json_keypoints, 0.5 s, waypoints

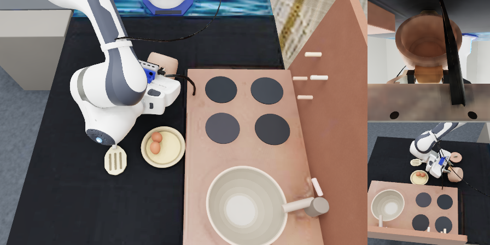R 451 -12 112, -90 34 -27, -35 -94 0, 36. Camera 946 94 737, -46 -2 -89, -1 100 -2
{"arm": {"points": [559.4, -52.8, 144.8, 461.3, 14.2, 112.2, 441.5, -38.1, 112.3]}}

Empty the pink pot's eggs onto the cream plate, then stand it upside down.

{"arm": {"points": [589.9, -56.9, 114.8, 501.6, 2.4, 53.6, 484.1, -45.6, 53.7]}}
